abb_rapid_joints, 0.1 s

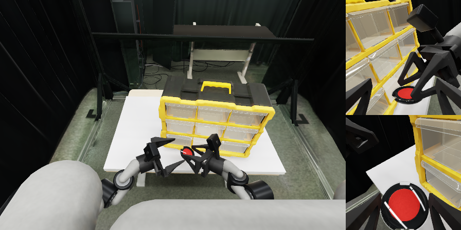R joints 36 30 -11 -130 9 10 -35, 407 -7 150, 57 79 -21, 77 -61 -21, 58. L joints 26 49 -14 -118 11 -32 -37, 383 44 200, 40 -92 1, -88 -39 -26, 78. Torso joints 627. Camera 64 58 704, 70 0 -72, 0 -100 0
T_ROB_R: MoveAbsJ [36.3,30.3,-10.9,-129.5,9.0,10.2,-35.1], vmax, fine, tool0;
T_ROB_R: g_MoveTo 57.8;
T_ROB_L: MoveAbsJ [26.3,49.4,-14.1,-117.7,10.8,-32.5,-36.7], vmax, fine, tool0;
T_ROB_L: g_MoveTo 78.3;
Set_torso [627.3];

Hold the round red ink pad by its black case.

T_ROB_R: MoveAbsJ [35.5,31.6,-9.2,-130.0,13.0,8.8,-40.6], vmax, fine, tool0;
T_ROB_R: g_MoveTo 50.7;
T_ROB_L: MoveAbsJ [25.8,49.6,-14.0,-118.1,10.7,-31.8,-36.8], vmax, fine, tool0;
T_ROB_L: g_MoveTo 78.5;
